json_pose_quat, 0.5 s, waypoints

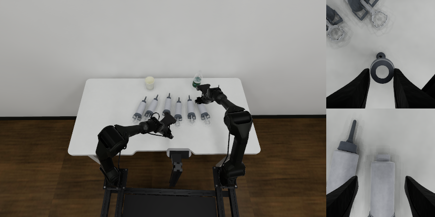R 460 -226 78, 31 7 -95, 21 -98 0, 60. L 253 14 84, 24 -30 -92, -75 -66 3, 32. Camera -164 45 1079, 50 -1 -87, -1 -100 0
{"right": {"position": [0.460, -0.226, 0.078], "rotation": [0.018, -0.982, -0.103, -0.158], "gripper": 0.060}, "left": {"position": [0.253, 0.014, 0.084], "rotation": [0.092, 0.894, -0.402, 0.174], "gripper": 0.032}}

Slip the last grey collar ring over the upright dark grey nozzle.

{"right": {"position": [0.459, -0.229, 0.033], "rotation": [0.017, -0.982, -0.100, -0.160], "gripper": 0.061}, "left": {"position": [0.268, 0.004, 0.030], "rotation": [0.091, 0.896, -0.398, 0.174], "gripper": 0.021}}
